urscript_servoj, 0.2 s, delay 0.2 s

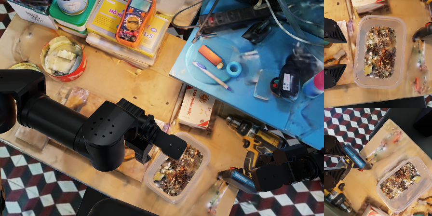R joints -55 -82 73 -133 2 17 76, 302 -239 225, -10 15 -98, 82 58 1, 22. L joints -57 41 -89 -139 -16 85 -72, 262 63 163, -3 -12 -99, -98 21 0, 42. Camera 159 -6 1108, 23 9 -97, 34 -94 0
servoj([-0.9630, -1.4254, 1.2774, -2.3277, 0.0289, 0.2896, 1.3239]) # right
rq_move(203) # right
servoj([-0.9870, 0.7089, -1.5483, -2.4223, -0.2879, 1.4811, -1.2509]) # left
rq_move(155) # left

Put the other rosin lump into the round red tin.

rq_move(201) # right
servoj([-0.9204, 0.7220, -1.5518, -2.4443, -0.3812, 1.4870, -1.2804]) # left
rq_move(151) # left
